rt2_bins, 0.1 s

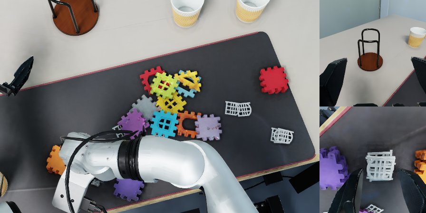R 251 93 30, -1 -1 -100, 56 83 -1, 41. L 460 193 185, 77 -62 -15, -63 -78 0, 82. Camera 58 1 929, 32 -6 -95, -19 -98 0

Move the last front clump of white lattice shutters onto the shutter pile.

0 128 128 132 128 128 128 126 128 128 128 128 128 128 0
